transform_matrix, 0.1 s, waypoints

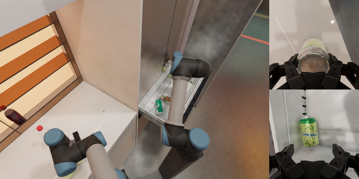R 724 -634 176, 21 -24 -95, -50 81 -32, 85. L 235 416 381, 0 0 -100, -99 -11 0, 62. Camera -126 198 1313, 55 -25 -79, -41 -91 0
right matrix: -0.839 -0.501 0.211 0.724 -0.541 0.805 -0.241 -0.634 -0.049 -0.317 -0.947 0.176; gripper: 0.085
left matrix: 0.112 -0.994 0.001 0.235 -0.994 -0.112 -0.002 0.416 0.002 -0.001 -1.000 0.381; gripper: 0.062

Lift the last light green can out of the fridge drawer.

right matrix: -0.780 -0.573 0.252 0.733 -0.626 0.705 -0.333 -0.648 0.013 -0.417 -0.909 0.129
left matrix: 0.110 -0.994 0.010 0.235 -0.994 -0.111 -0.001 0.416 0.002 -0.010 -1.000 0.382; gripper: 0.023
